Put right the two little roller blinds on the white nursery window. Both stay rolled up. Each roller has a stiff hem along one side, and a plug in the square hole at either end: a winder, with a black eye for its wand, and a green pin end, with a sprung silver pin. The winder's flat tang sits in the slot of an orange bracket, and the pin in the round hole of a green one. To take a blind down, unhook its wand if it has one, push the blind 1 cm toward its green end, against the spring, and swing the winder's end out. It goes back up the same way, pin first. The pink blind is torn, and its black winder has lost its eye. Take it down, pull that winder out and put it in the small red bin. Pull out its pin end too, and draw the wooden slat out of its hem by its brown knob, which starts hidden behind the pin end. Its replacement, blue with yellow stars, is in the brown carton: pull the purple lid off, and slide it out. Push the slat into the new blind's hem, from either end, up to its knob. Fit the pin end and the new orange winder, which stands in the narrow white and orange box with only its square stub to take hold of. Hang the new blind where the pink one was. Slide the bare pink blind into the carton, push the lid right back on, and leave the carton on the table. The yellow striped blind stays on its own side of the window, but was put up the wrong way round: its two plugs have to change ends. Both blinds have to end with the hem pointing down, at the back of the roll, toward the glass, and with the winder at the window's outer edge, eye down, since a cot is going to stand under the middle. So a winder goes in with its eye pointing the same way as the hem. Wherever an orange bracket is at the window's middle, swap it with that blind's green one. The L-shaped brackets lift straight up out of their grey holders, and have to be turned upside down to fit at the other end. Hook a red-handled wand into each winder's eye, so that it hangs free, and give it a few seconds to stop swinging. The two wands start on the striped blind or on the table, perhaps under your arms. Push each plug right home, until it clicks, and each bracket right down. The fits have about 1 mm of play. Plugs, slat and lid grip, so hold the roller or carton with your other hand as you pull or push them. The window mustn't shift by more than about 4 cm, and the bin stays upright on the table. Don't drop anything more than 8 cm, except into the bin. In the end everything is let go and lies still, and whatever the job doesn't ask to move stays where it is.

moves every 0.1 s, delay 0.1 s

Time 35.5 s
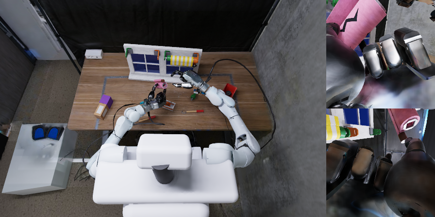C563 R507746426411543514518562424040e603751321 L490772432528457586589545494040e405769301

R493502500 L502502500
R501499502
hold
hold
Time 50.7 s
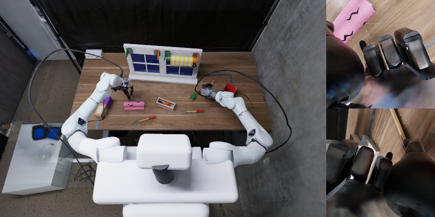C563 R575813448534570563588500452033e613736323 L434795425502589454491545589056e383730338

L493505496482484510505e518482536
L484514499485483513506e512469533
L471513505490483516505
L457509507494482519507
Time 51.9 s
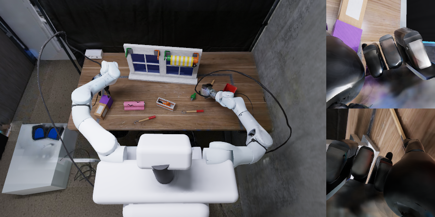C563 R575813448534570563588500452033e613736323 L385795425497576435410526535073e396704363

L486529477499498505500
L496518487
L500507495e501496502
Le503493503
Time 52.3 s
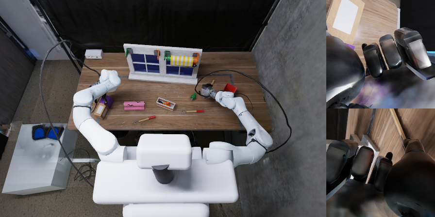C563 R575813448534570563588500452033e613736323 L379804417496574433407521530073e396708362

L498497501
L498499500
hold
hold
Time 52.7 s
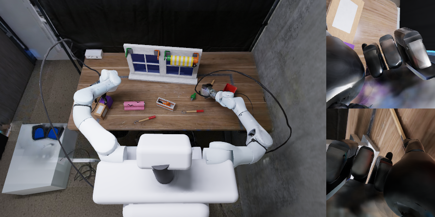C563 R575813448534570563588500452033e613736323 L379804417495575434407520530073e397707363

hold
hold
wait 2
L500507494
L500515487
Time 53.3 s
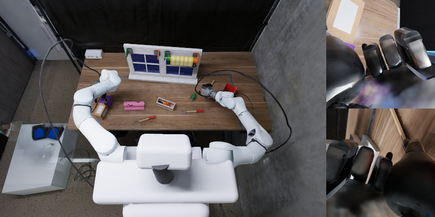C563 R575813448534570563588500452033e613736323 L379804417495575434407520530073e396707362

L501521481
L502521481e497503497
L502516486e499499499
L498509491
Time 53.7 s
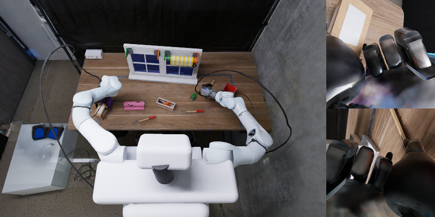C563 R575813448534570563588500452033e613736323 L379812411496575434407521530073e395709361

L500506495
L500506494
L500504498500499499480
L501502502500499499480e505496504
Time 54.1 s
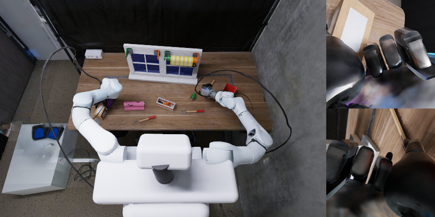C563 R575813448534570563588500452033e613736323 L379814409494575434407520530073e395709360

L501500504500500500468e505495505
L499499503500501501476
L498500500500500500478
L499500500500500500478
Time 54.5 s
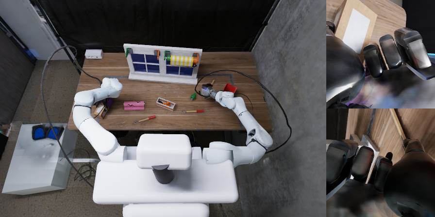C563 R575813448534570563588500452033e613736323 L379814409495575433407521530054e396708362

L499500500500500500478
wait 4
L500487500
L500474500
L500467502
L500468501
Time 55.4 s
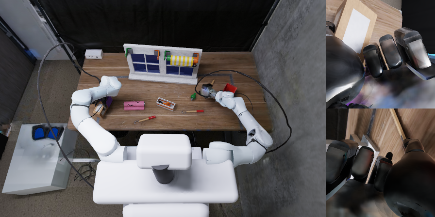C563 R575813448534570563588500452033e613736323 L379808409496574433407521529053e394703361

R492496498499501505506 L506459501500501498490
R484492495499502510506 L511450501500501496490e496452496
R475483494499503516509 L519448513504509494490e495450492
R469476493498503520507 L521450524508516495490
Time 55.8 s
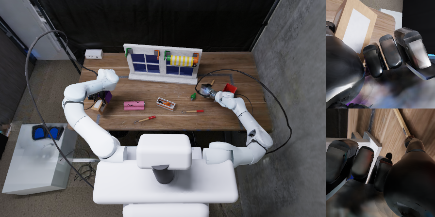C563 R570812446528574561586509450039e613737321 L383791410498575434408525531053e391690359

R465467494498504523509 L536469518505519491490
R462462494499505525507 L547486511502521488490
R461459493498505526509 L553502509502523486490
R462458491497505526507 L555510512504524485490e491502491
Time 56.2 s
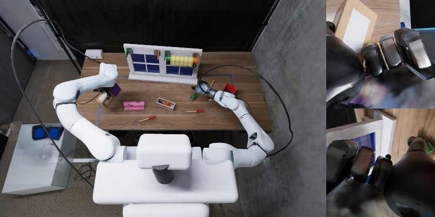C563 R555799443504582557575536444050e614738318 L397781417491580440425534556053e387681354

R464454491496506525509 L554514517509525484490e487508487
R466454490495505525507 L551514523514525484490
R470456489494504525510 L546507524517523484490
R474459489493504524508 L544501523518523485490
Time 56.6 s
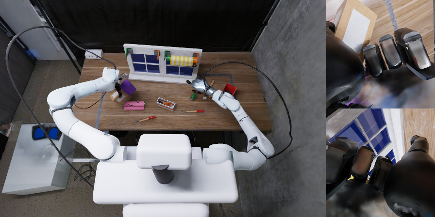C563 R540781439477582552553556436061e614740313 L418786425492590457458536583053e381685348

R477461488493504522509 L540491521521521487490
R479463488493503521507 L539485517522520488490
R481467488492502519509 L543479512522521489490
R481470489492502518507 L547478508522521490490
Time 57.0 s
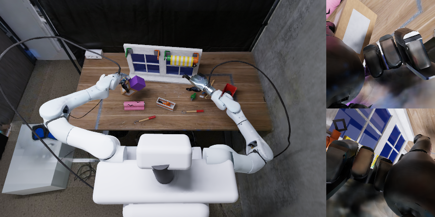C563 R530766435454576545530562427073e613743309 L434781435500599489491511599053e374691338

R481475490493501517508 L553481504520519490490
R481480490493501515505 L555485501518517490490
R481487492493500511500 L555492501517513489490
R479489493494500510500 L553499503515510488490
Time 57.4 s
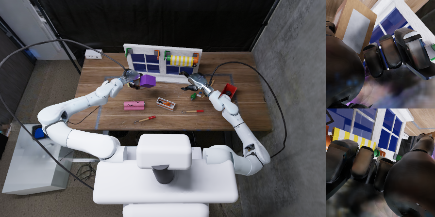C563 R523757431438568538514558420081e610748306 L455773438516597517516480597053e373695334

R478494496496500508500 L548509505512505488490
R475497495497499506500 L542514509510501488490
R475501497497498503500 L536519509507498490490
R475501498498498502500 L532521507505496491490
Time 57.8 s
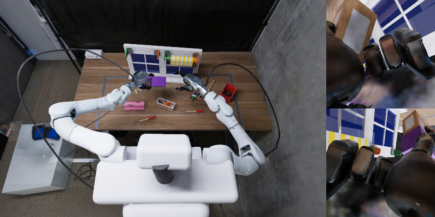C563 R514756429431564534509554416081e606752307 L474776441533589533516461590053e378701343

R477505502 L522515505503497493490
R477510503 L514509502502498496490
R487507503 L505501503
R496502501 L503499501
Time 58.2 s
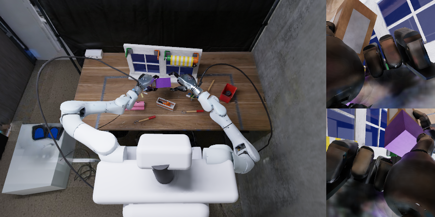C563 R506758430430563533509553416081e603755310 L481781443539584537509456589053e383708350

R501498501 L502498501
R501498501 L502498501
L502498500
L501498500
L501498500
hold
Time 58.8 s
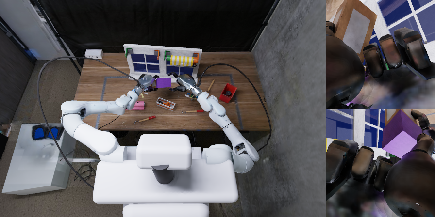C563 R505759430430563532509553416081e602756311 L482781443539584538509456589053e384709350

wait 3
R495505502500500501500
R490509504
R487513504500499502500
R487513504
R489512503
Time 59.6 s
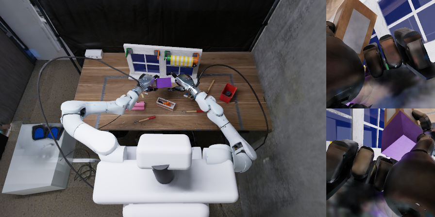C563 R502761432428562533508554416081e599758312 L482781443539584538509456589053e384708350

R489509502
R491506501
R493505501
R496500500500500501478
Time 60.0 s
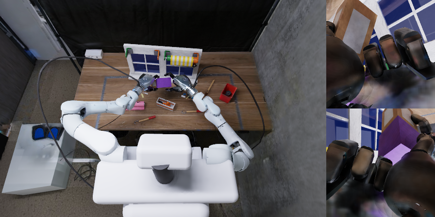C563 R499764433428562533508554416081e597759314 L482781443539584538509456589053e384708350

R499496498500500501478
R499497498500500500468
R499498499500500500477
R499499499500500500480
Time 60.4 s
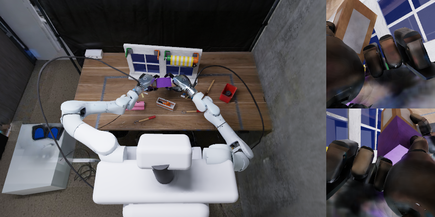C563 R499764433428561533508554416058e597759314 L482781443539584538509455589053e384708350

R499499499500500500480
R499499499501500500480
hold
hold
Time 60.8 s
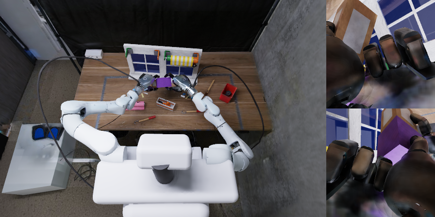C563 R499764433428561533508554416058e597759314 L482781443539584538509455589053e384708350

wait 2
R505490494
R510480488
R513475486
R513476486
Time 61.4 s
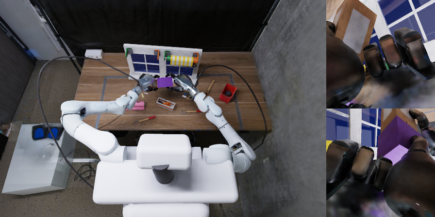C563 R501759430428561533508554417058e600758311 L482781443539584538509455589053e384708350

R515478487
R515478487
R515478488 L500499501500501499490
R515479488 L499498501
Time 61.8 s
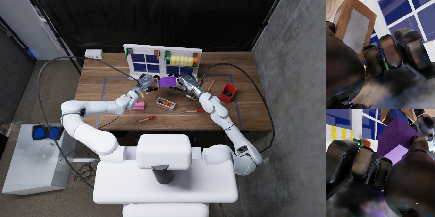C563 R506749424428561533508555417058e605754307 L482781443539584538509456589053e383708350

R515485494498501499490 L493490502500501494490
R514492499497502499490 L488483503500503489490
R515502507496503498490 L481479505501504489490
R515511512494503496490 L480478504502505491490
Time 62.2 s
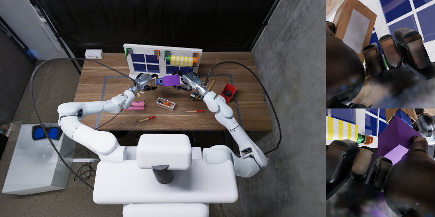C563 R511744422429562532507552415058e608751304 L479777443549580535508456589053e381708346

R515522520492504495490 L484479502503505494490
R514529525491505494490 L488482502503505496490
R511539526488505493490 L491486501503505498490
R509542527488505493490 L491487502503505499490
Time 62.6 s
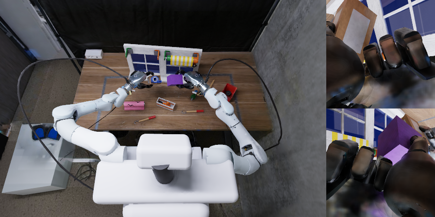C563 R517753430435571528506542409058e608750309 L473771443557575533511453588053e377706342

R506545527487505492490 L489490502503504500490
R503548525487504492490 L485492502503502500490
R500547523488504492490 L481495501502501501490
R500550521487504491490 L478499499501500502490
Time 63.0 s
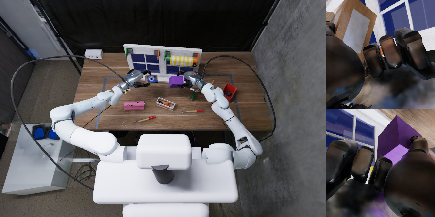C563 R519770440445582519504525403058e604750319 L468768443559574533515450585053e376705339

R498549517488503490490 L476505498500499504490
R498548516489502490490 L475510496500498505490
R498548512490501490490 L477516496499496507490
R500547510491501490490 L479521497498494508490
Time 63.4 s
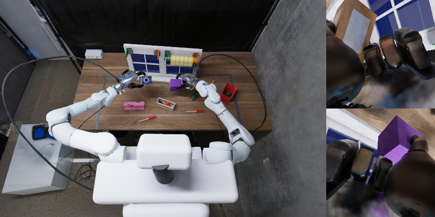C563 R518790447457590507502509400058e597751330 L457772443552578535516451586053e374705335

R501543505494501493490 L484522498497492507490
R501539502496501496490 L484523500497489506490
R502535500498501498490 L493514499498494503490
R501530500 L501505496
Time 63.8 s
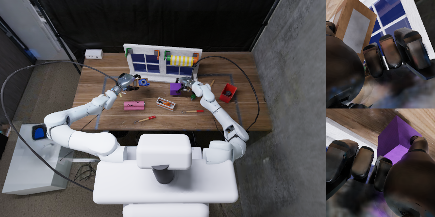C563 R518805449465594501501501400058e592752335 L449781443539584538509455589053e372705332

R501522499 L503498499
R501516497 L502498499e501494504
R501509498 L502498499e501493505
R501507499 L502500499
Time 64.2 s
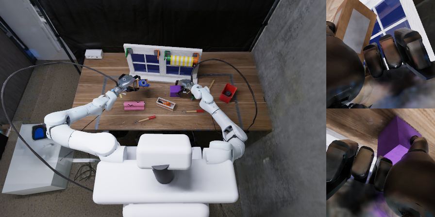C563 R519812449465594501501501400058e591754335 L449781443539584538509455589053e372704332

R500506499
R500504499
R501503499499500499514 L500498501
R501503499499500499506
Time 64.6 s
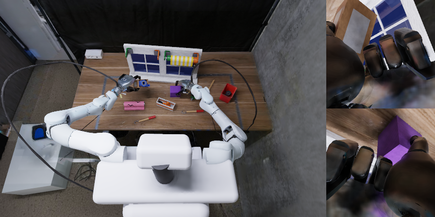C563 R519813449465594501501501400058e590754335 L449781442539584538509455589053e373704333

R500502499
hold
hold
hold
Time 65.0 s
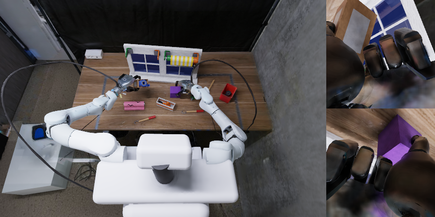C563 R519813449466594500501501400062e590754335 L449781442539584538509455589053e373704333

R502503499500500500523
R503506498500500500523
R502505498500500500510
R502503498
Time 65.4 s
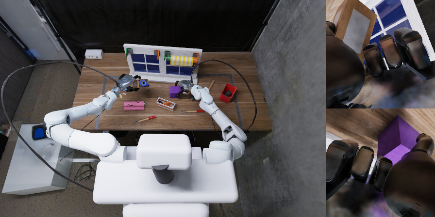C563 R519814449466594500501501400080e590754335 L449781442539584538509455589053e373704333

hold
hold
hold
hold
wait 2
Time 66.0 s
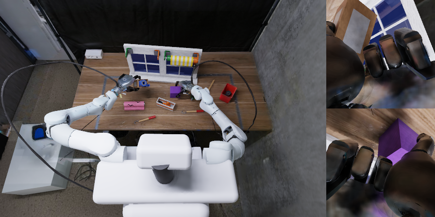C563 R519815448466594500501500400081e591754334 L449781442539584538509455589053e373704333

hold
R504488500
R508476501
R511469503
R511468503
R511468503 L502497501501501500490
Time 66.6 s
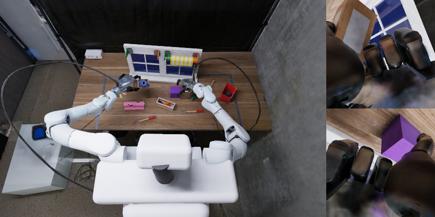C563 R522807448466594500502500400081e594752334 L449781442539584538509455589053e373703333

R511468504 L504494501502503500490
R506460507505496500495 L508485500505510500490e502491507
R501453510509493499495 L511476499508516500490e504488510
R494444510513489498493 L514478497507517503490
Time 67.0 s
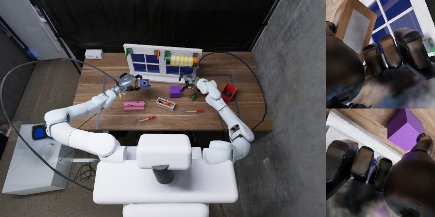C563 R525793449466594502505504400080e598747334 L453776442544581538518451585053e373702335

R488440508516485498495 L516485494506516505490
R483438504519482497494 L522489491506516505490
R481440499520481496500 L524491492505515505490
R477443491520479496494 L526492492505515506490
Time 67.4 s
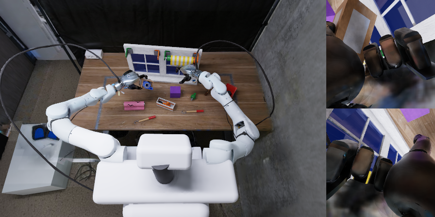C563 R520770451468593517528526408070e602741337 L461771438548581533541446573053e376698340

R476446485520477495495 L526492492506514506490
R476452475520475494494 L524494491506513506490
R476457468519474494500 L523496491506513506490
R479469459517473494495 L521498493506512507490
